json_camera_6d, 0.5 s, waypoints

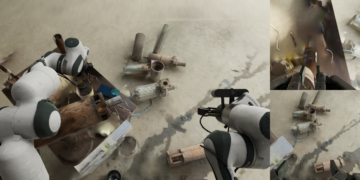R 332 85 819, -4 -2 100, 100 0 4, 89. L -326 -97 1211, -8 36 93, 85 -46 25, 27. Camera 1158, 1 -45 -90
{"right": {"position": [0.332, 0.085, 0.819], "rotation": [0.004, -1.000, -0.023, 0.999, 0.003, 0.040], "gripper": 0.089}, "left": {"position": [-0.326, -0.097, 1.211], "rotation": [-0.522, -0.808, 0.274, 0.850, -0.463, 0.253], "gripper": 0.027}}

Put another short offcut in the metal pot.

{"right": {"position": [0.332, 0.086, 0.819], "rotation": [0.004, -1.000, -0.023, 0.999, 0.003, 0.040], "gripper": 0.089}, "left": {"position": [-0.325, -0.069, 1.305], "rotation": [-0.501, -0.811, 0.302, 0.863, -0.446, 0.236], "gripper": 0.026}}
